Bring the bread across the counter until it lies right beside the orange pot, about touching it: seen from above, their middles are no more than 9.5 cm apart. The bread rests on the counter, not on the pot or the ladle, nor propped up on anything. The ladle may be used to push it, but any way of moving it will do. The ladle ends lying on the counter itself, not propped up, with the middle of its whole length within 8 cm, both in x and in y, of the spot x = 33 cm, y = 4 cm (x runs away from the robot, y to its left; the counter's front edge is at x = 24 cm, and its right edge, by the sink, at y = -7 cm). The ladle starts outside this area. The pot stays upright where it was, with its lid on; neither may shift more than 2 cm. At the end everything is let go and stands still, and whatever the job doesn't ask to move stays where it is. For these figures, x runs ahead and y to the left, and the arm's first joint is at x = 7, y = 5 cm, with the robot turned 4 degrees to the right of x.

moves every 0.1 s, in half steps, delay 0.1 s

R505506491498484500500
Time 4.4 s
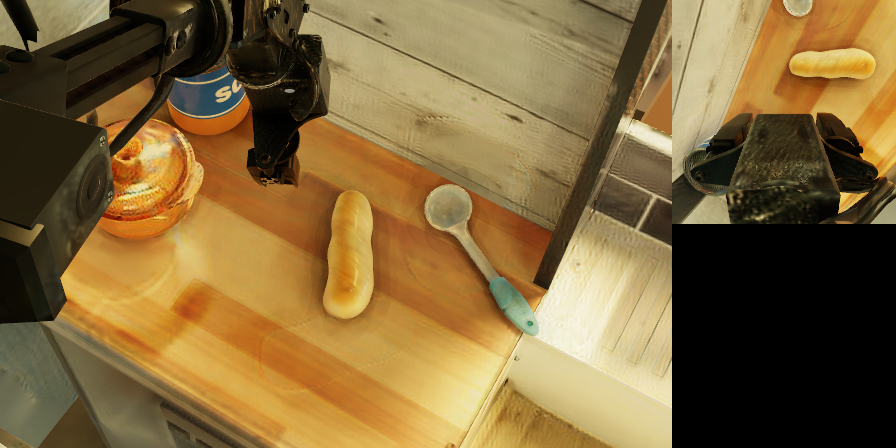C559 R492637350510598517507482598056

R510514483496470502500
R516522470493448505500
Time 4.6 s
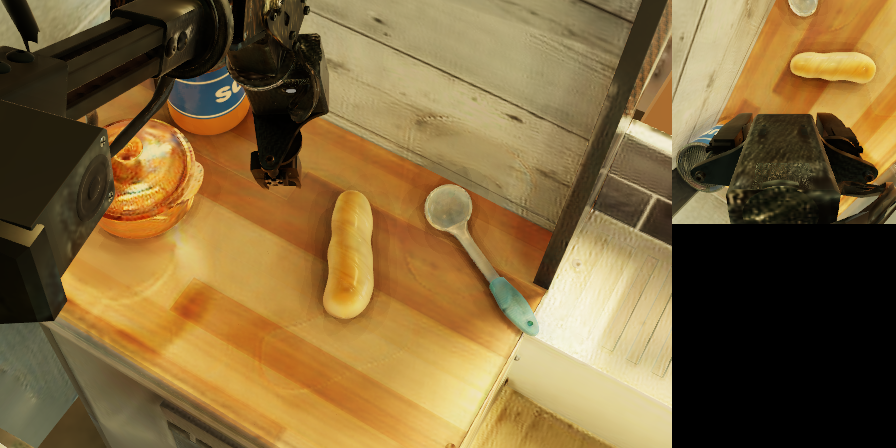C559 R492638349509598516497484599056

R525526462490428503500
R527526460488422502500
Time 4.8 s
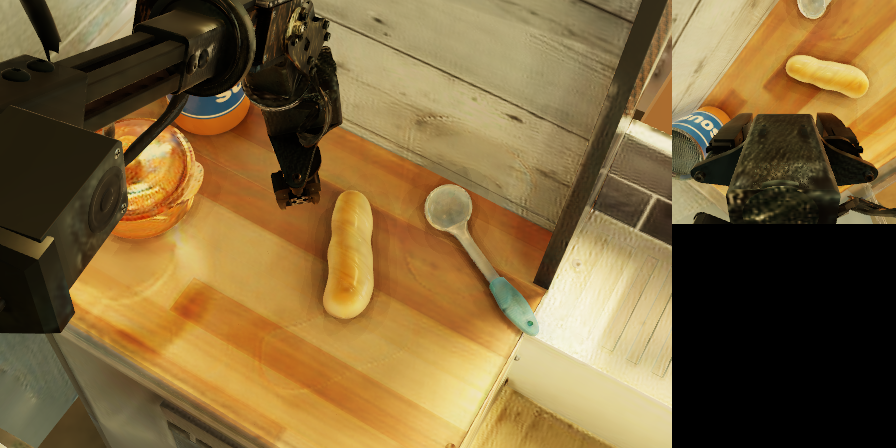C559 R494639346504599515473486595056

R527526460486418502500
R525532461486414500500
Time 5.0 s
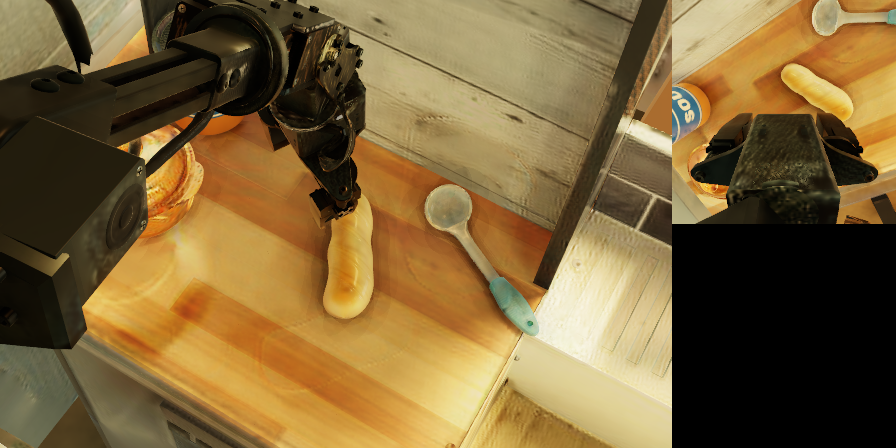C559 R497641342500599513437490577056

R523534459486414498500
R523532459485420496500
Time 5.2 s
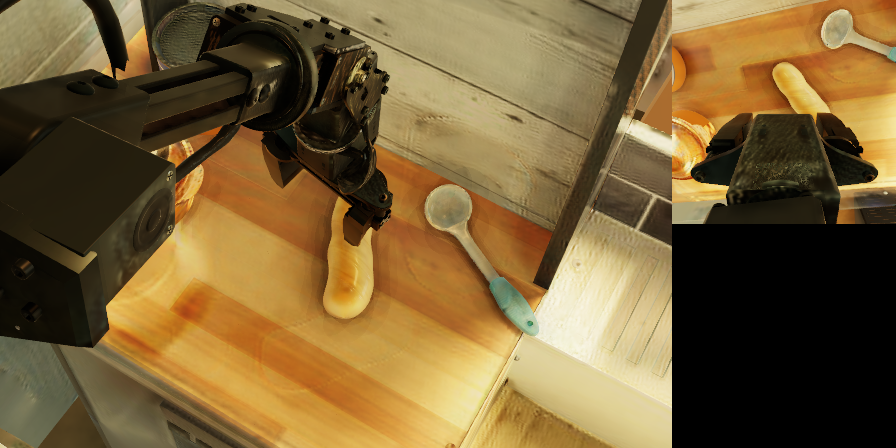C559 R499643340498600509419493559056

R521534459487424494500
R516534468489444495500
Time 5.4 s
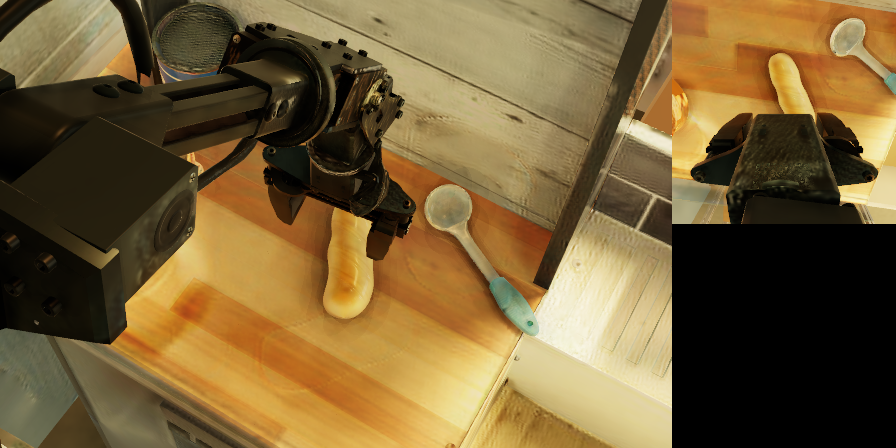C559 R501647335498600503403498525056

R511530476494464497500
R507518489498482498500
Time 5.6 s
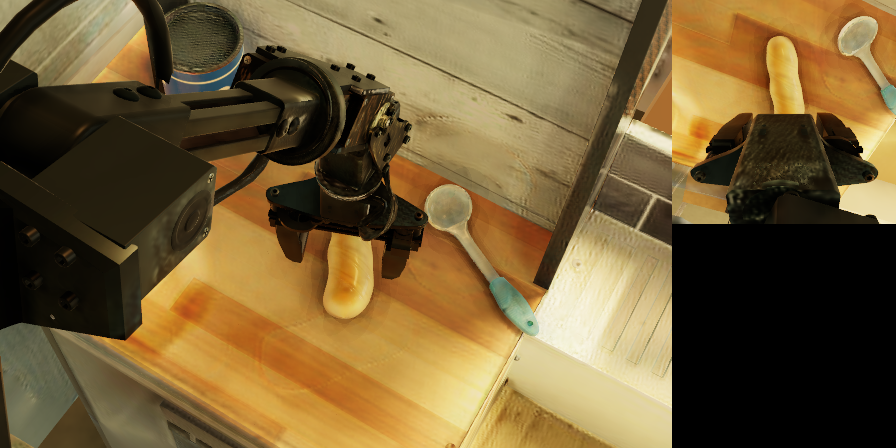C559 R502649333499600501401499515056

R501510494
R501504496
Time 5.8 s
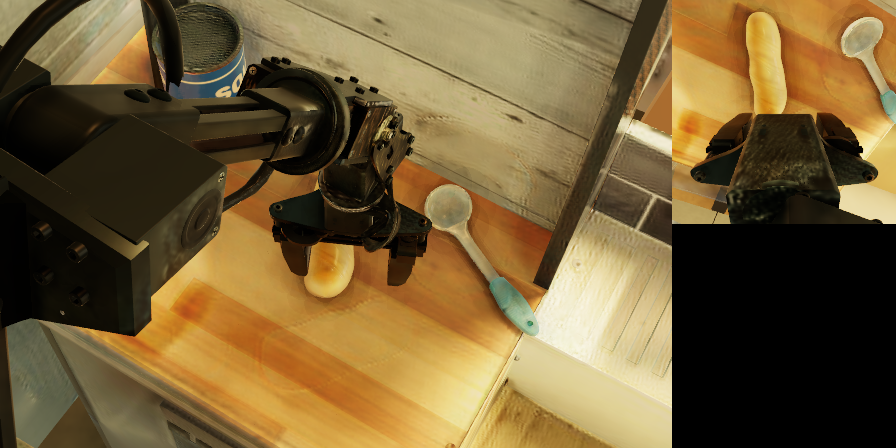C559 R502650332500600501401499511056

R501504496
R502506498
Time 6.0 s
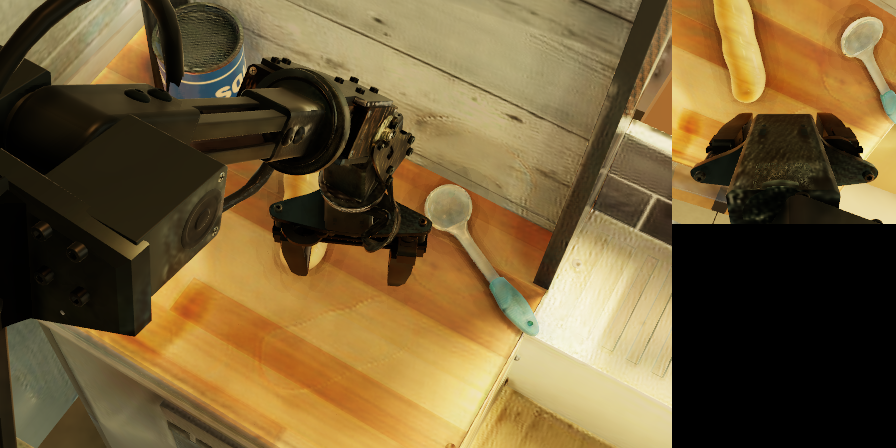C559 R502650332500600501401499511056

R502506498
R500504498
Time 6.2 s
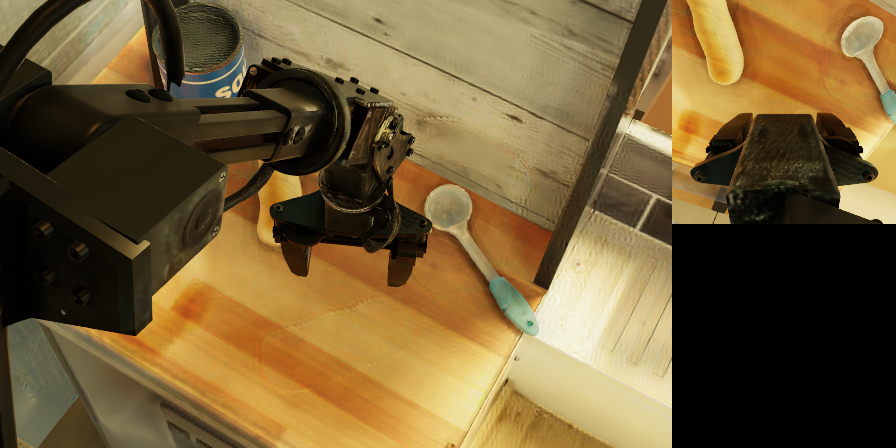C559 R502650332500600501401499511056

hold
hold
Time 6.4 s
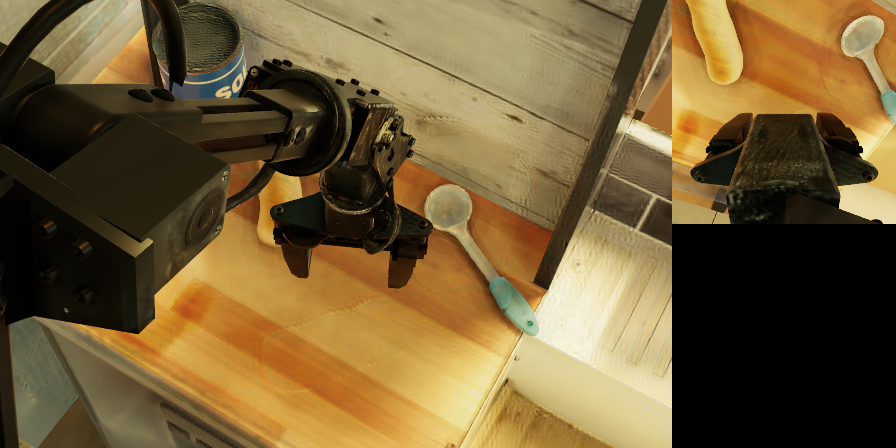C559 R503651332500600501401500511056

R495486505498498500500
R488472514498496500500
R463470545502492500500
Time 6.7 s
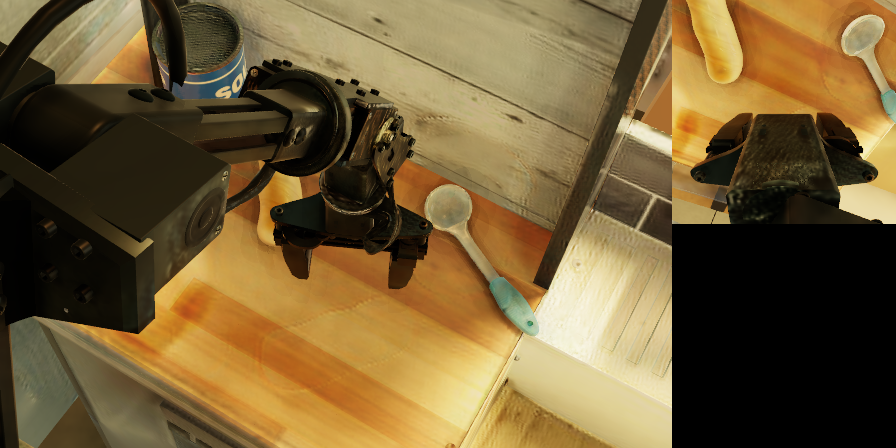C559 R502651332499600499401499510056

R443474574504488499500
R437502577502484500500
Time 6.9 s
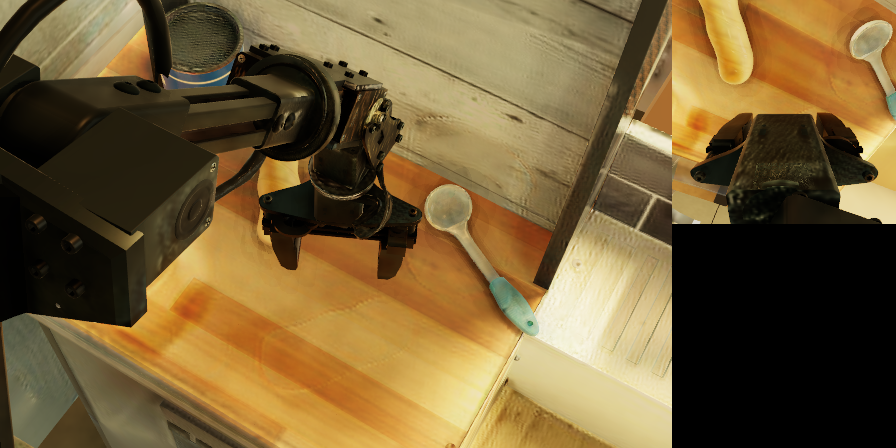C559 R499648335499600499400499508056

R440530566500484500500
R459552540498490500500
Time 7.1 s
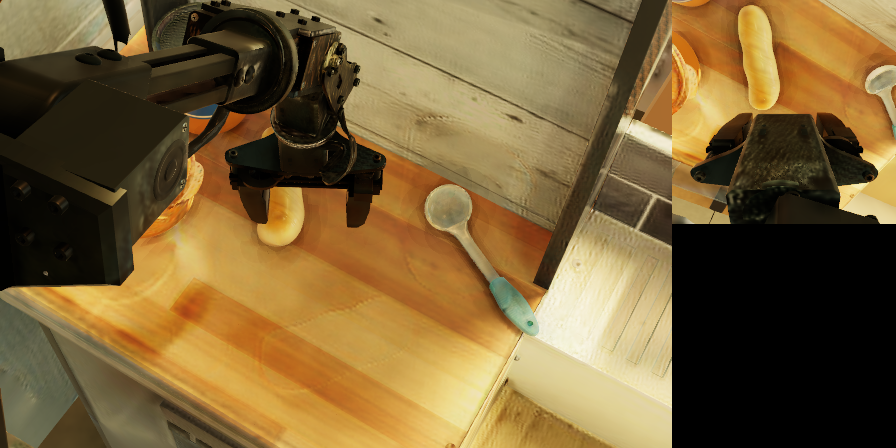C559 R494648342500600499400500503056

R475554525500492500500
R488538514
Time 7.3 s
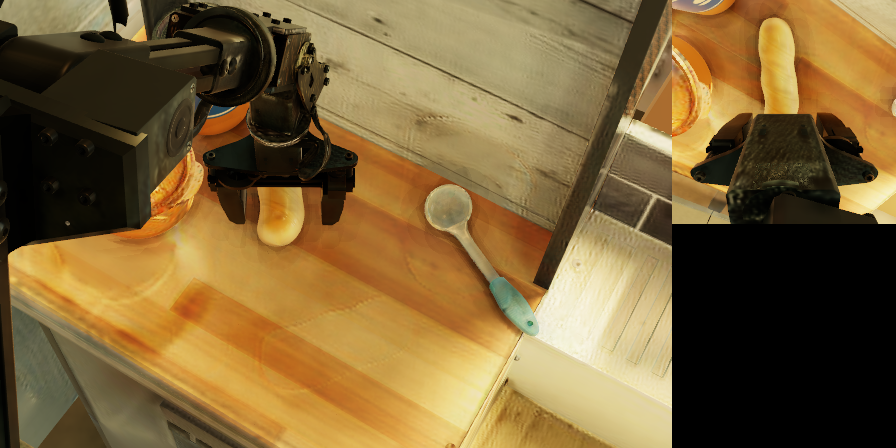C559 R491654345499600498400499499056

R491524507
R493508509502498502460
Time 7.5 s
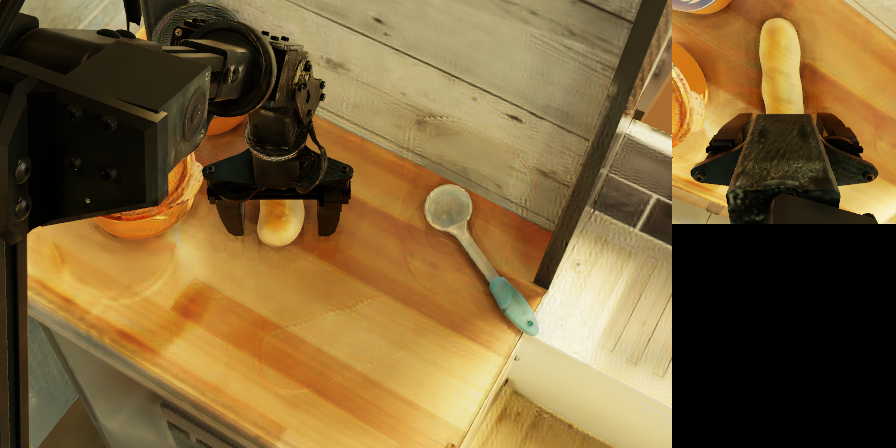C559 R490658345499600497400499498056

R495500509502498502460
R495498509502500500460
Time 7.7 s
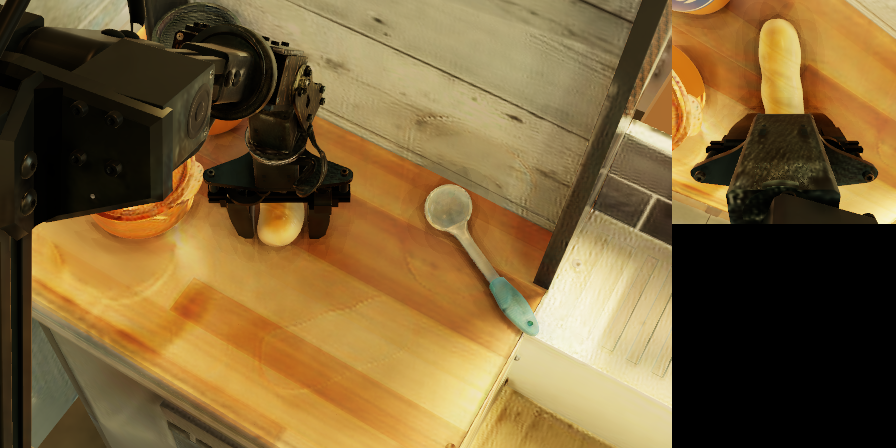C559 R490659345499600497400499498036

R497498508502500500470
R495498509502500500471
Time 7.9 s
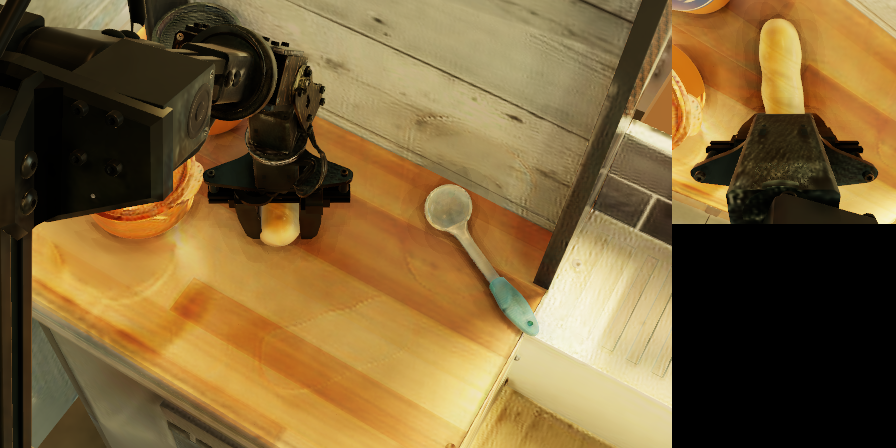C559 R490659345499600497400499498030

R495498509502500500471
R497498506
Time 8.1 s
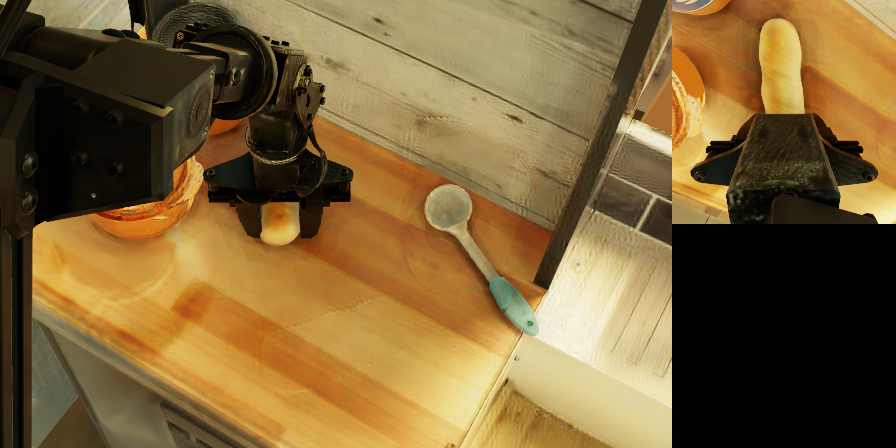C559 R490659346499600498400499498030

R499480504
R498462502
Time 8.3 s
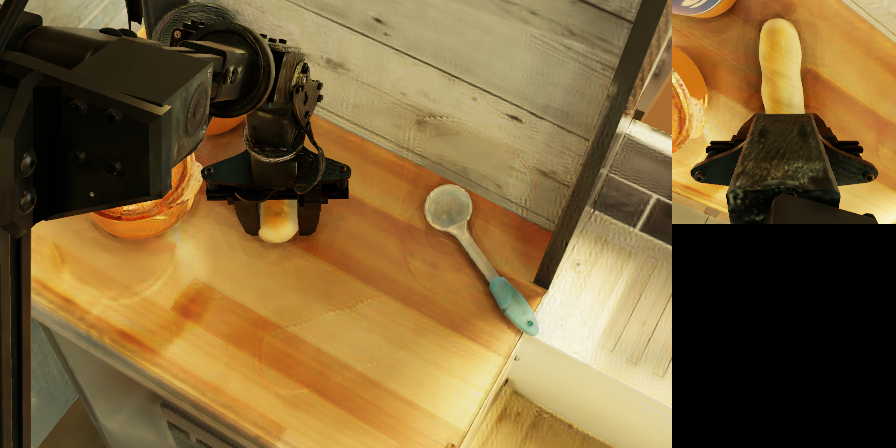C559 R490659346499600498400499497030

R500454502
R501450504
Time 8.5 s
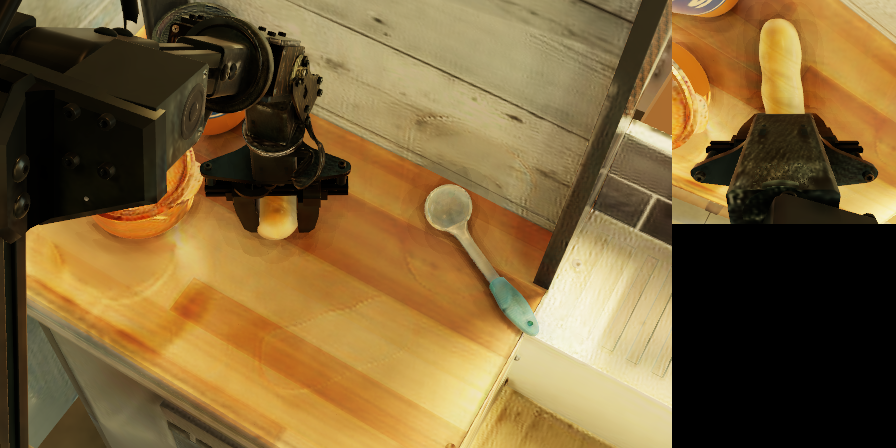C559 R490656346499600497400499497030

R501468504
R500484502
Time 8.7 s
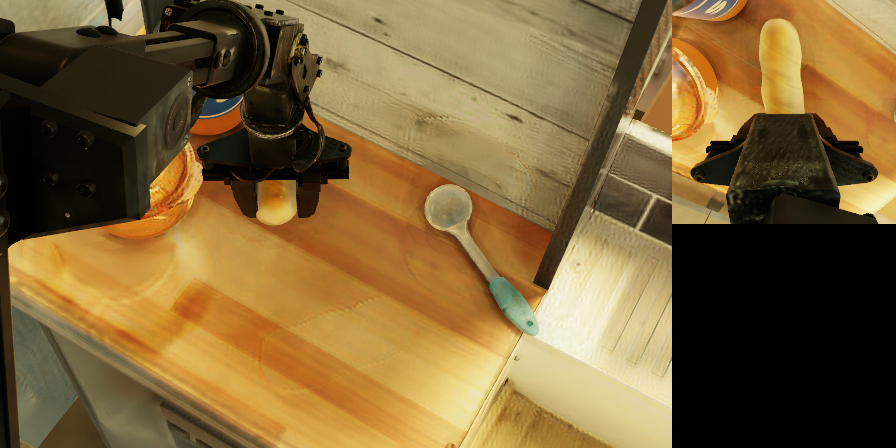C559 R490652346499600498400499497030

R500492500
R500494500
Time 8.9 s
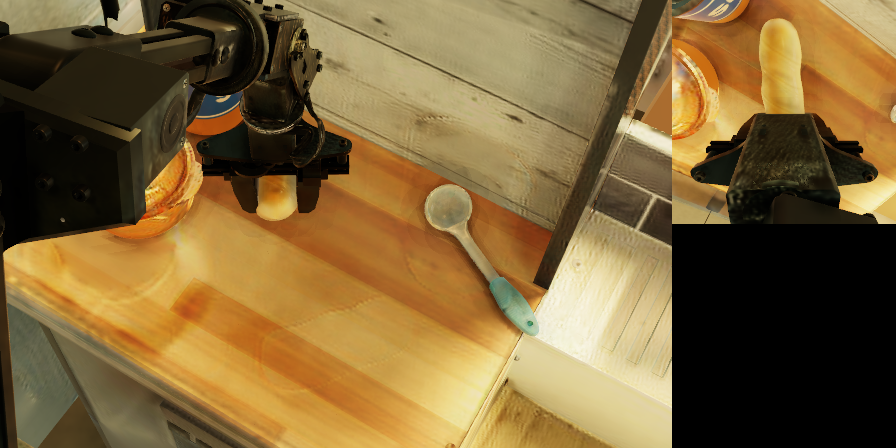C559 R490651346499600498400499497030

R500494500
R500494500
R500496500
R500498500
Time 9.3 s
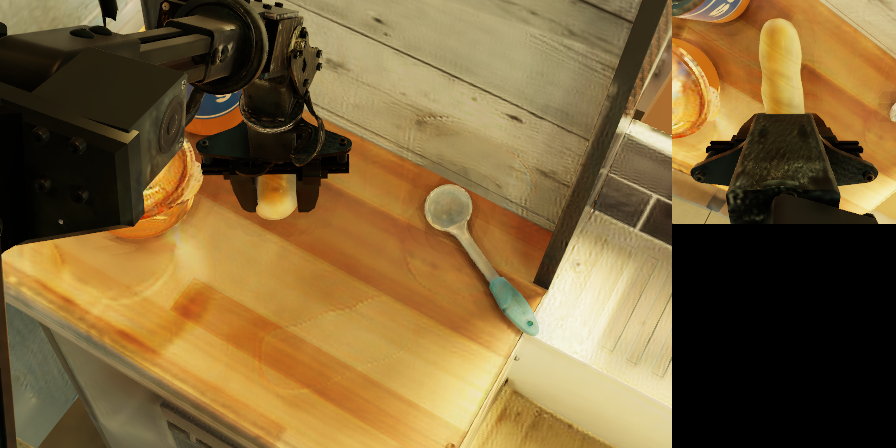C559 R490651346499600498400499497030

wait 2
R489492489500504500490
R477486477500508500490
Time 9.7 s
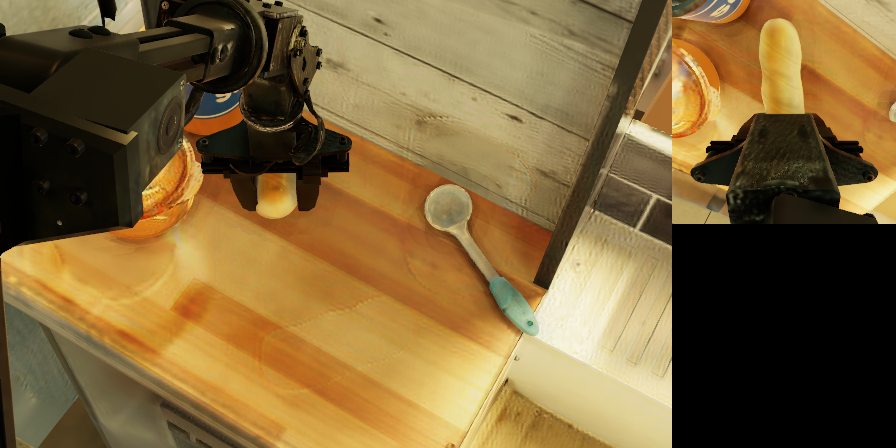C559 R490650347500600499400500498030

R458484457500518500490
R442488439500526500490
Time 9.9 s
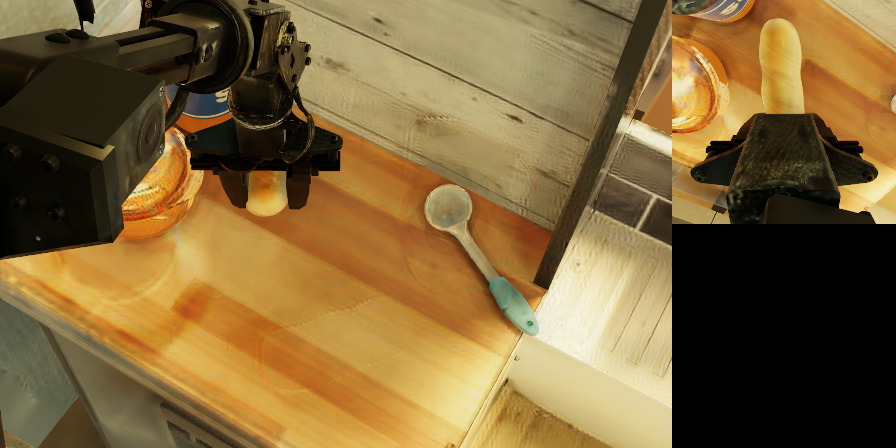C559 R487648344500600499400500503030

R447512446500524500490
R459536461502522500490
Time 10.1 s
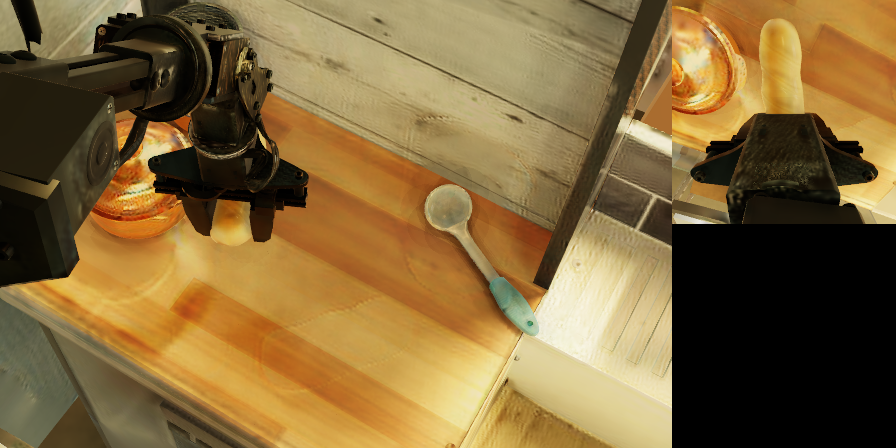C559 R482648338500600499401500513030

R475550475500516500490
R488554483496508501490
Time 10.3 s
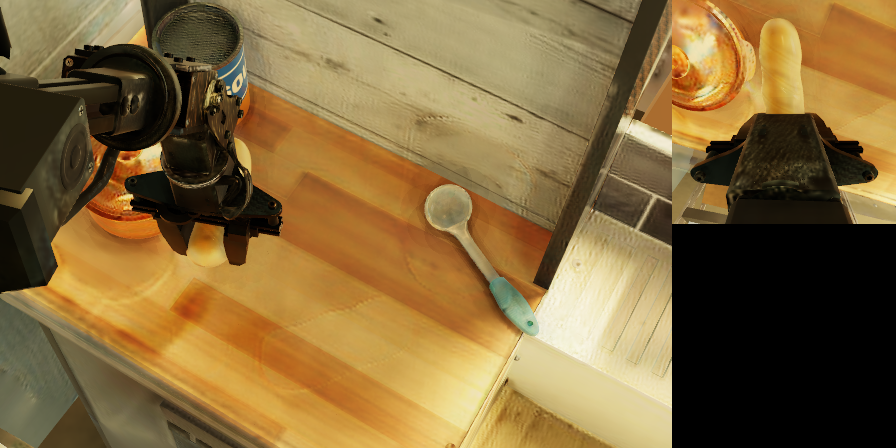C559 R479650336501600501402500520030

R495544489
R497534490
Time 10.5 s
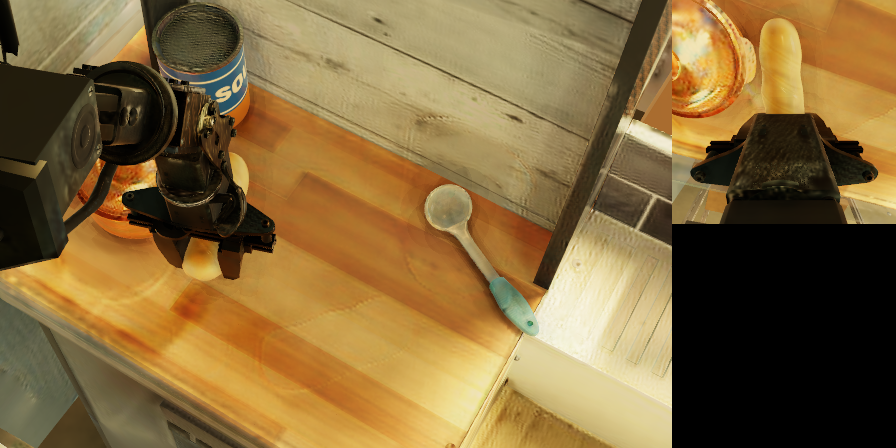C559 R478655335501600501402500522030

R497520492498502500514
R499512494498502500513
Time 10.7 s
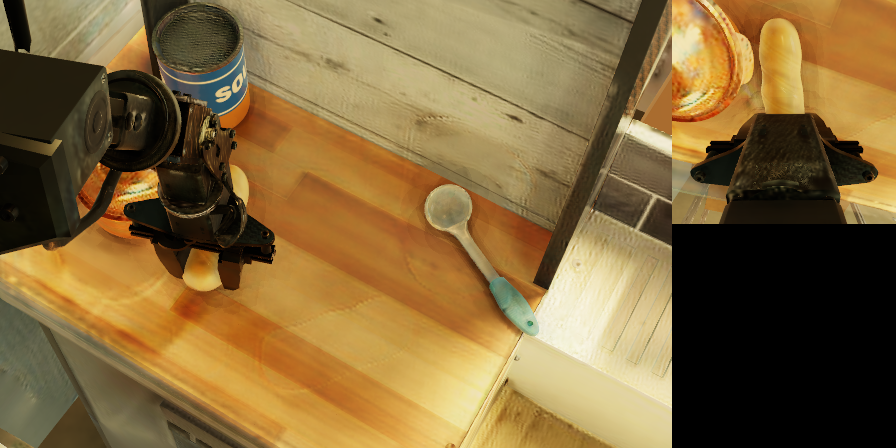C559 R478657335501600500403500522030

R497508494498500500510
R497508492
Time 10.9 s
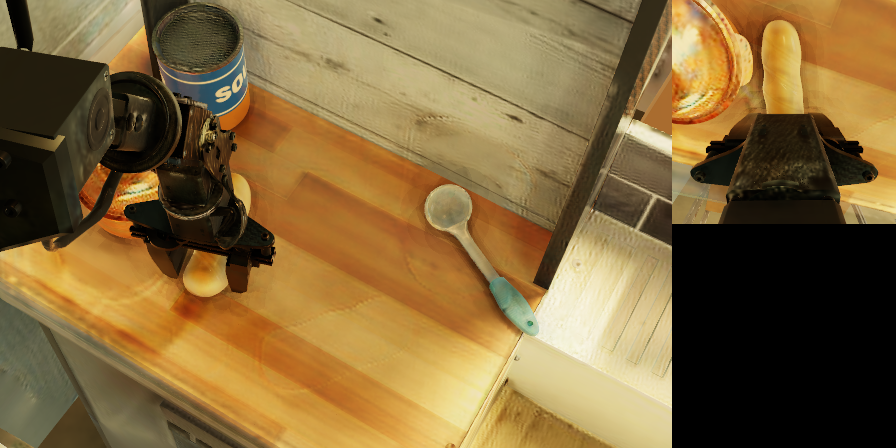C559 R478657335501600500403500523041

R499508492
R499506494
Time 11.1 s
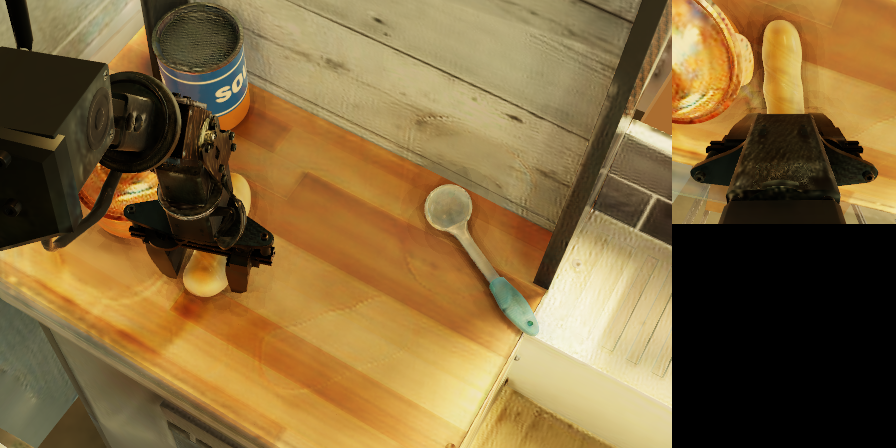C559 R478657335501600500403500523041

R499506494
R500504498
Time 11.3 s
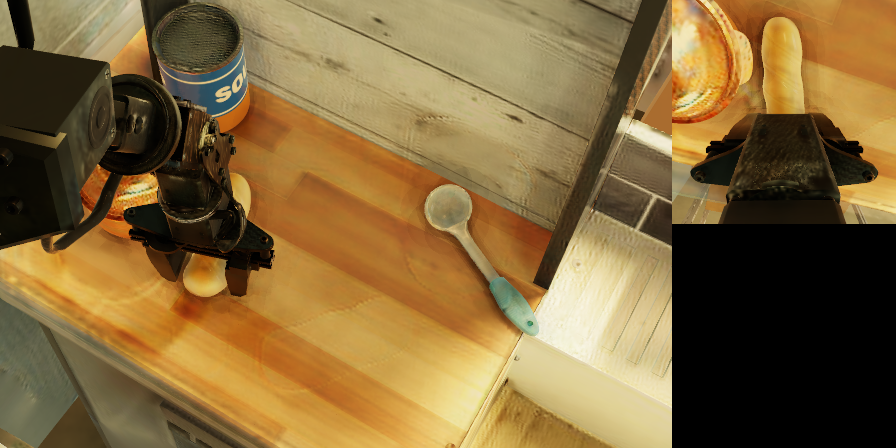C559 R478658335500600500403500523041

hold
hold
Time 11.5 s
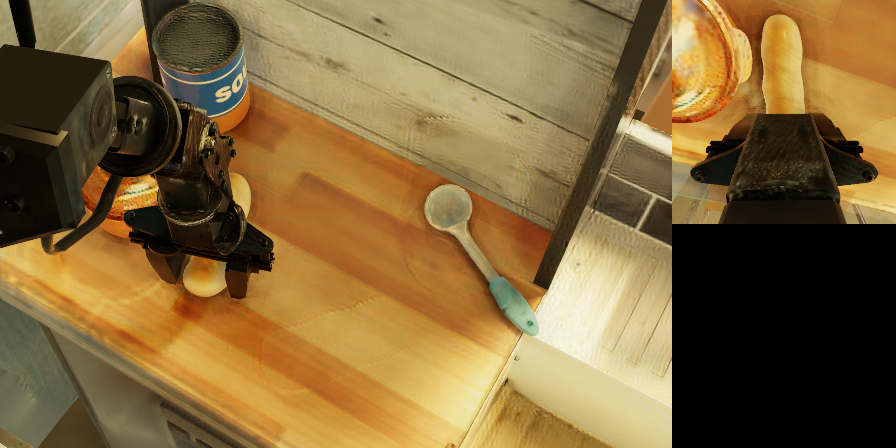C559 R478658334500600499403500523041

hold
R502478500500498500500
R502458500500496500500
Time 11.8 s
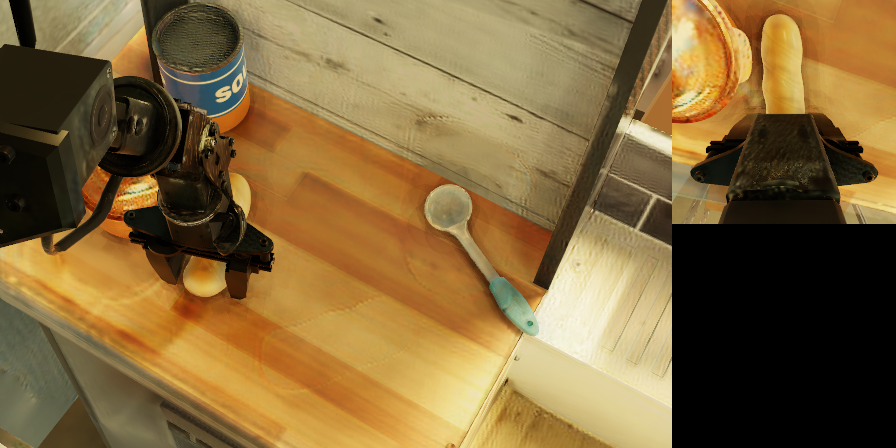C559 R478658334500600499403500523041

R531440502502482500515
R562428508504468499515
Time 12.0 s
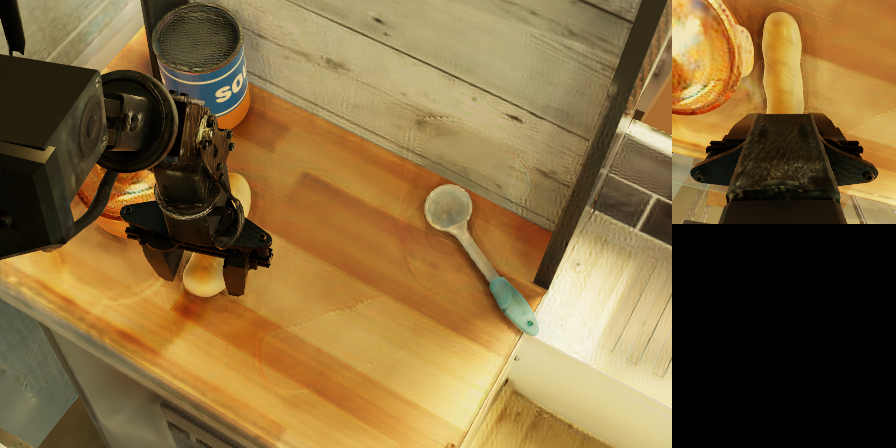C559 R478655333500600498402500519045

R600446511504462499508
R629466518504456499500
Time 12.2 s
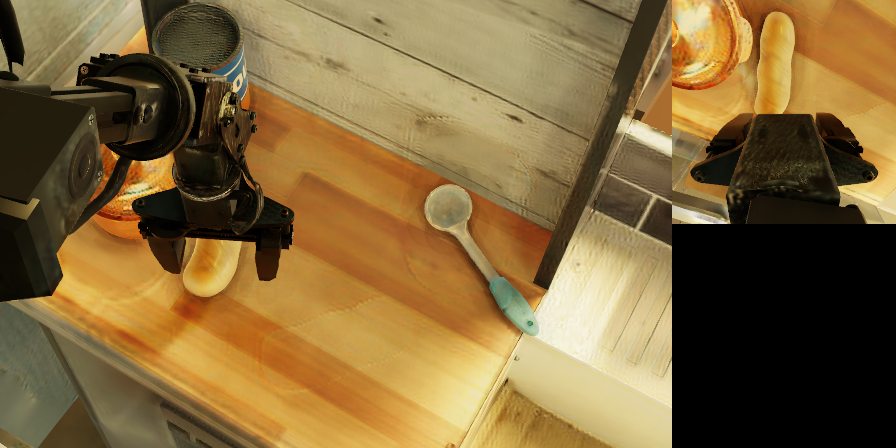C559 R483649334500600498400500502055

R642488510502456500500
R644504506500456500500
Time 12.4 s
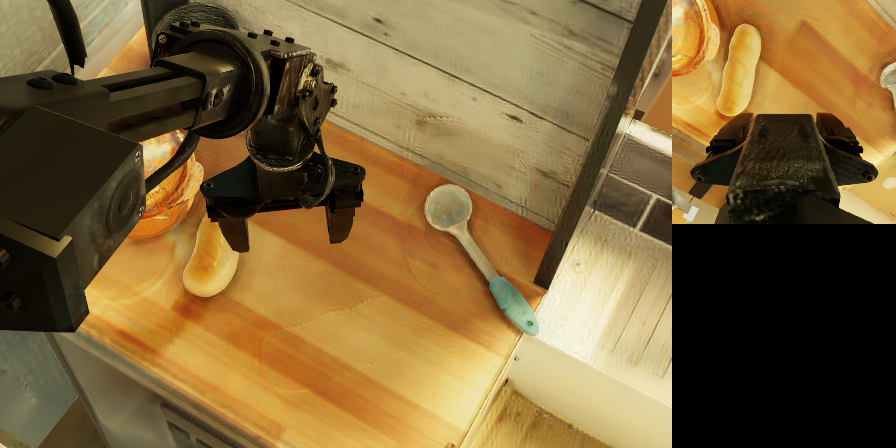C559 R495645337500600501402500482055

R633516503498462500500
R623524503498468500500
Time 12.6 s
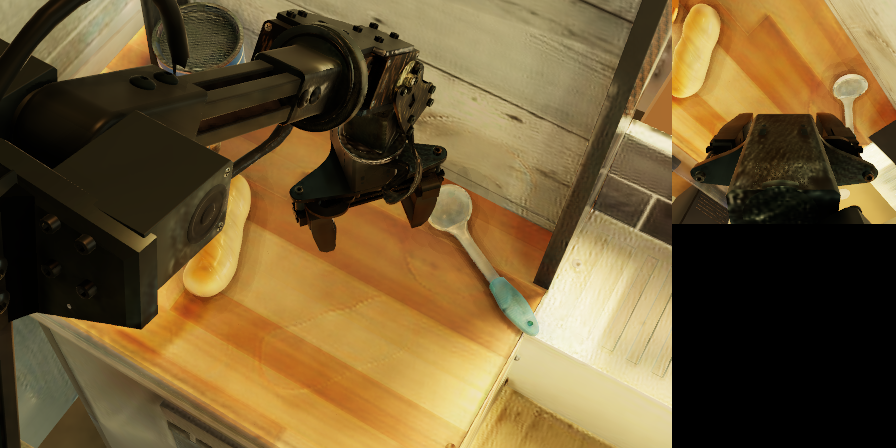C559 R508646338500600501406500465055

R587528499498478500500
R554532493498490502500
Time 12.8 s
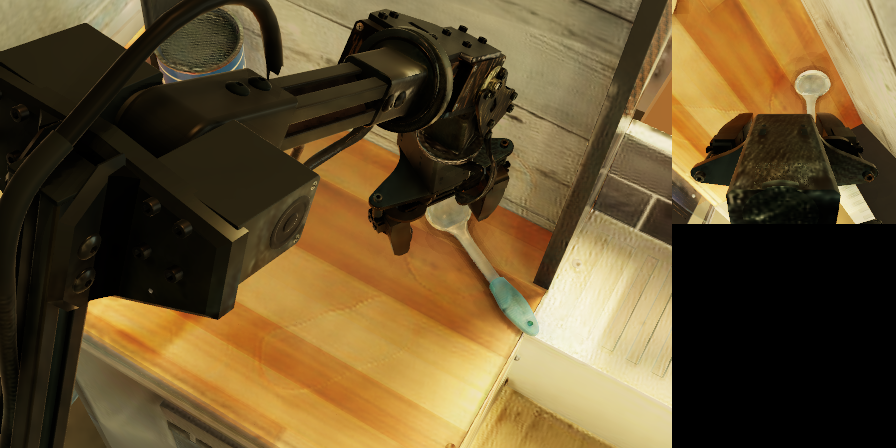C559 R519648339500600501411500454055

R526518495
R514506498
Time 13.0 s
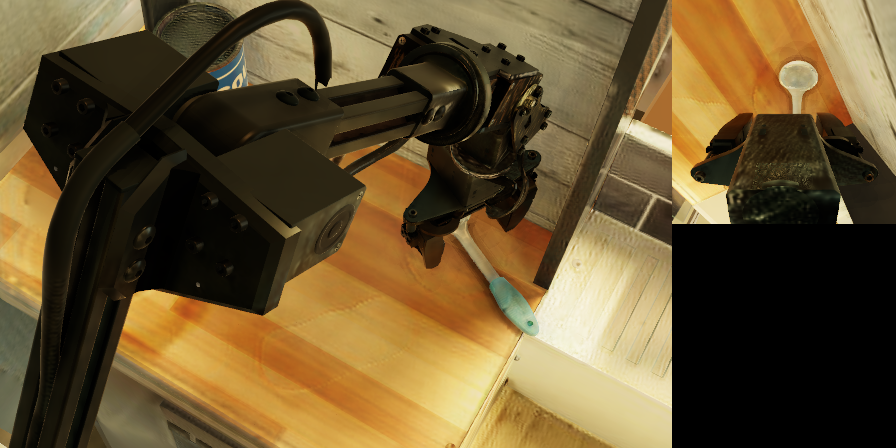C559 R522651338499600500413499451055

R510498499
R508496499
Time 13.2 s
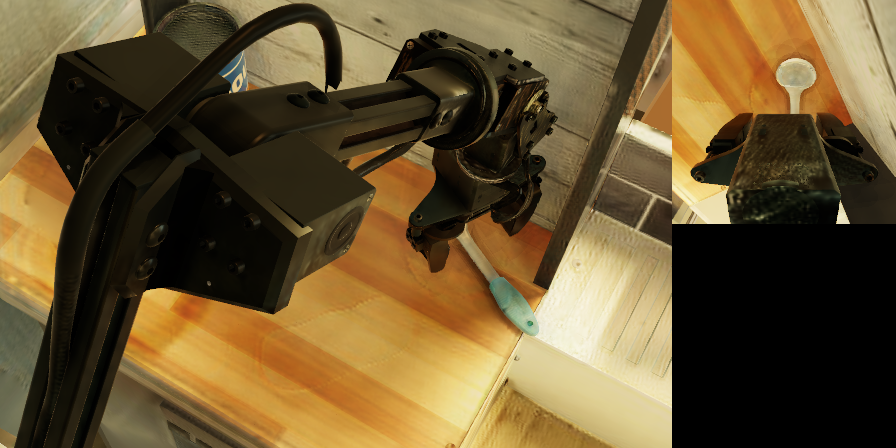C559 R523652338499600500413499451055

R508496499
R508496499
R506498499
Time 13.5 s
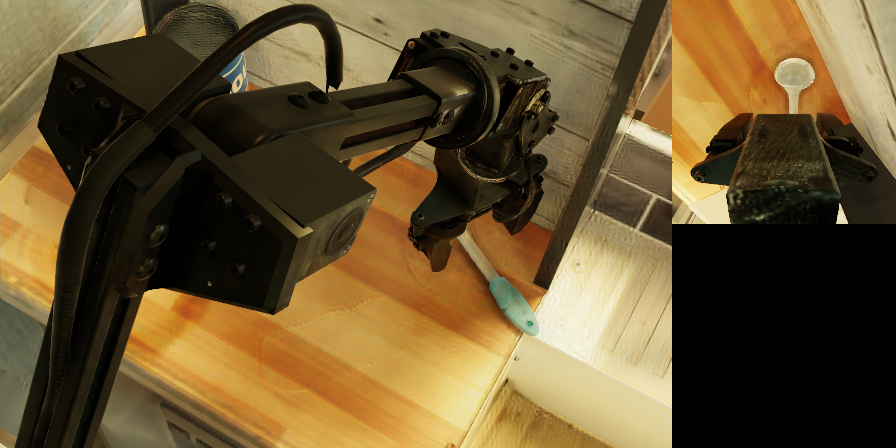C559 R524651338499600501413500451055

hold
hold
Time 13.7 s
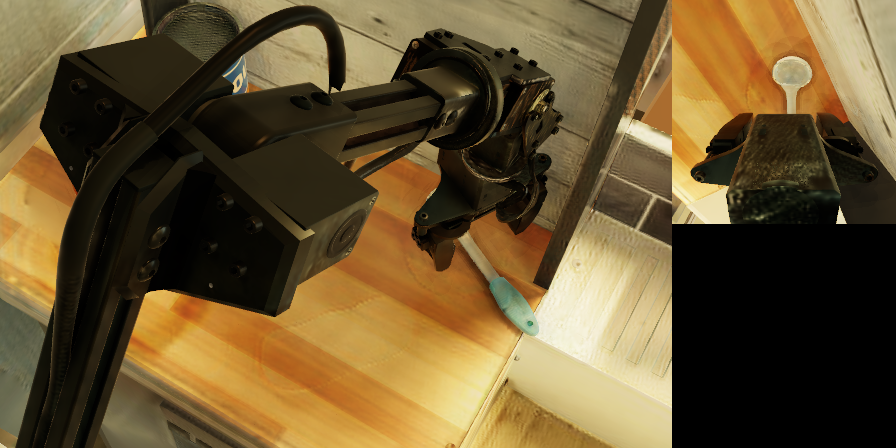C559 R524651338499600501413500451055

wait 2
R500514500
R500528500500498498500
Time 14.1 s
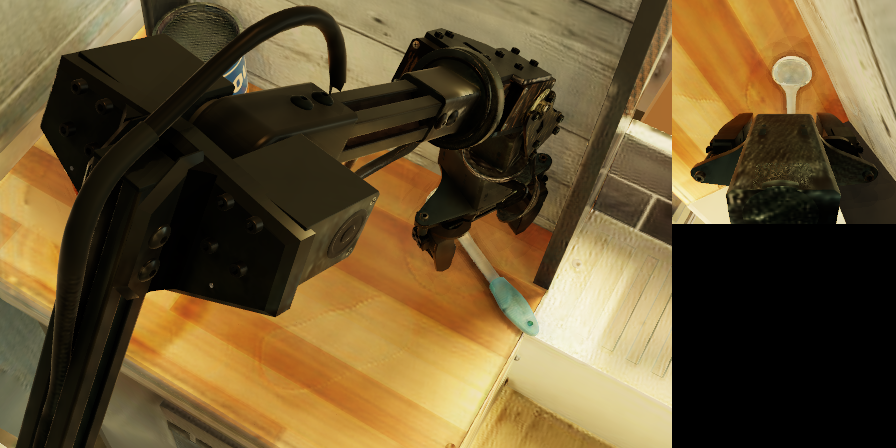C559 R524652338499600500413499451055

R500536498
R498538498
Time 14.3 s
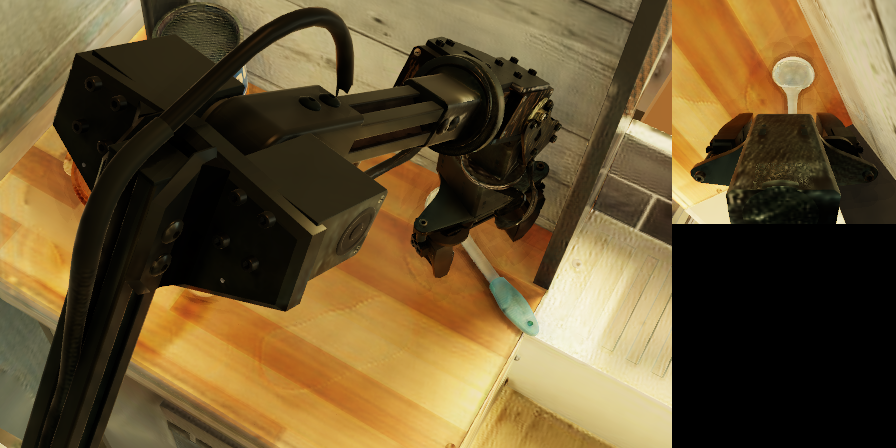C559 R524654338499600500413499451055

R498532498
R498524498
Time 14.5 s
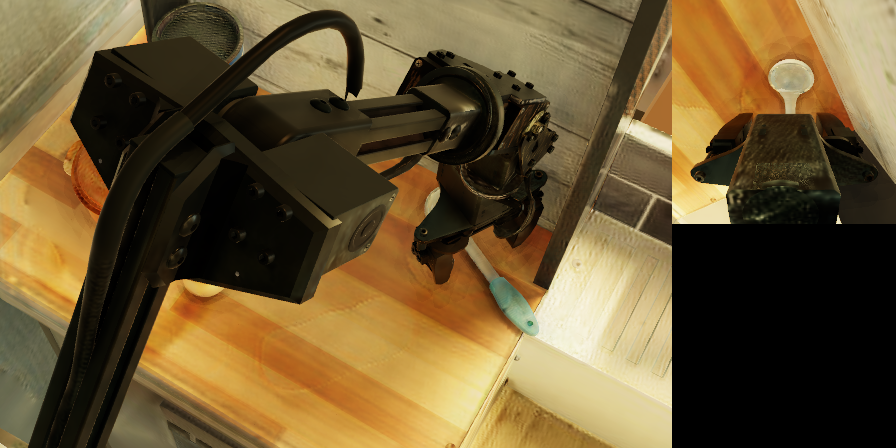C559 R524657338499600500413500451055

R500512500500500500460
R500506500500498500460
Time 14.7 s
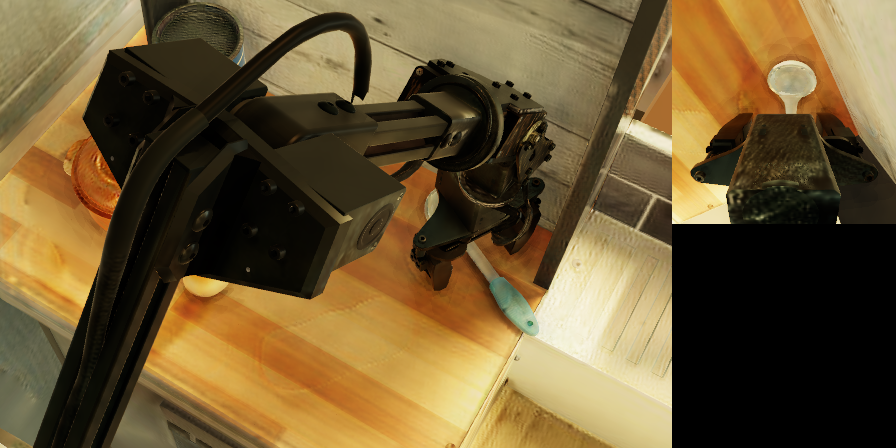C559 R524659338499600500413499451049

R498502500502498498460
R500502500502500498478
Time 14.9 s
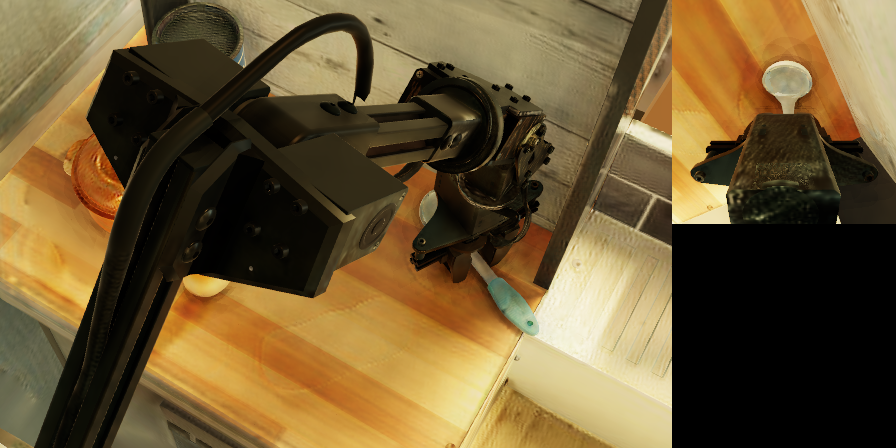C559 R524660338499600500413499451018

R500500500500500500487
R498500498500500500487
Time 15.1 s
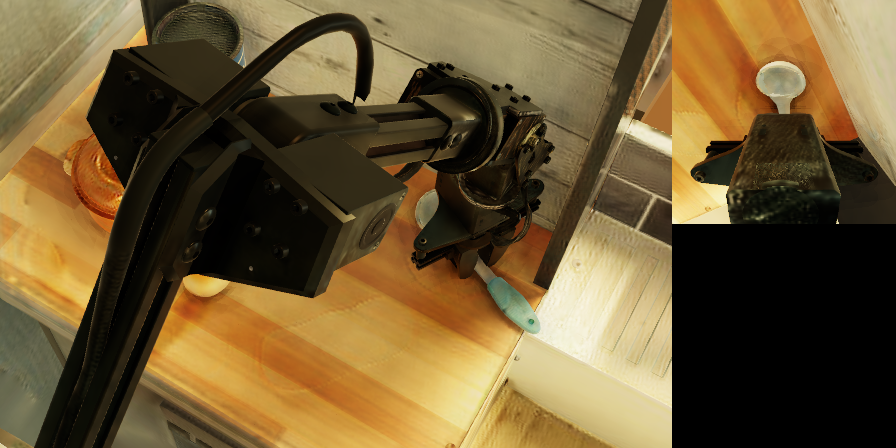C559 R524660339500600501413500450014

R500500498500500500487
R500482498
R498464500
R500456500
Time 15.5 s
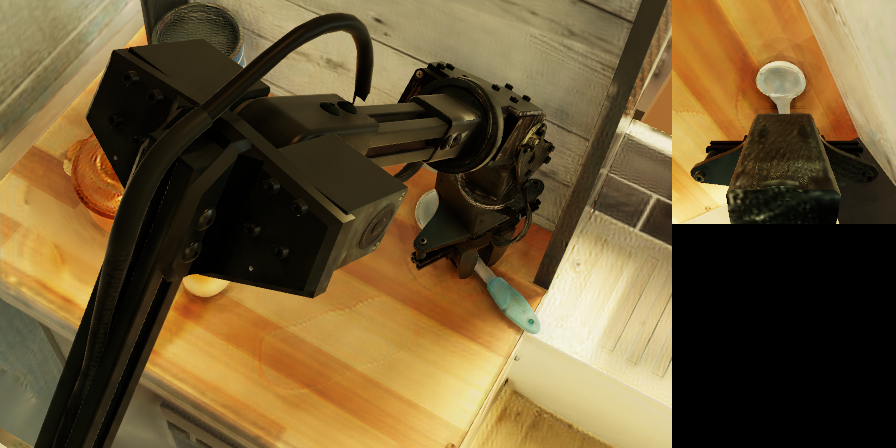C559 R524659338499600500413500450014

R500452502
R500468502
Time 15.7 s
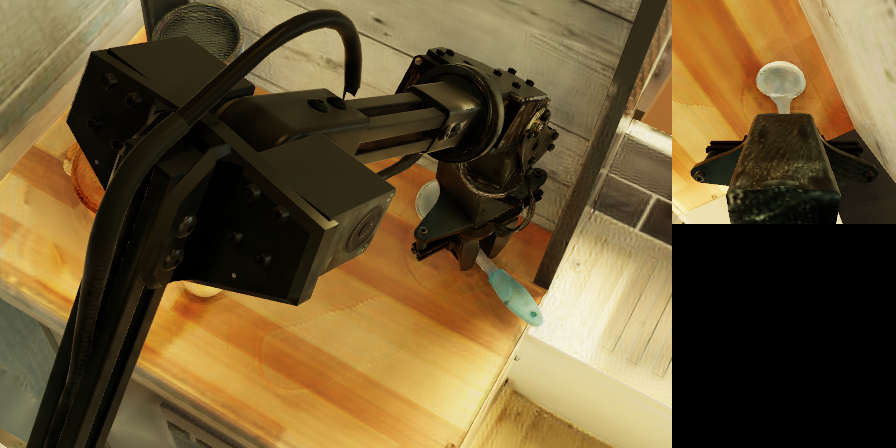C559 R524655338499600500413499450014

R502486504
R500494502
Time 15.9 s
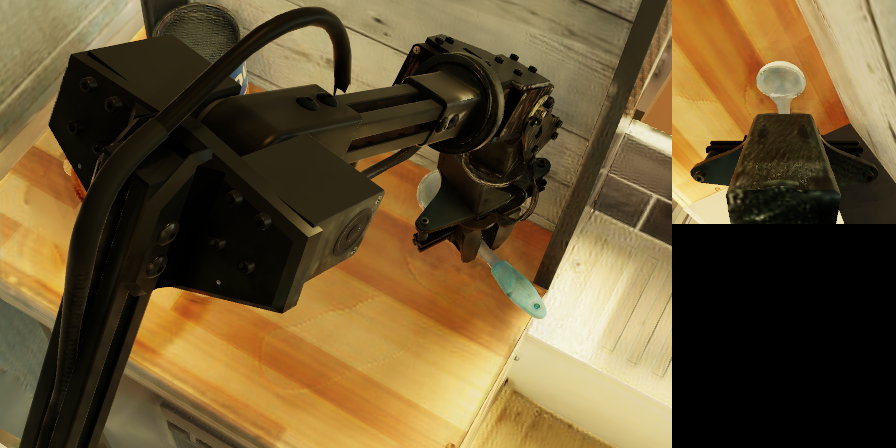C559 R524653338499600500413500451014

R500494502
R500494502
R500494502
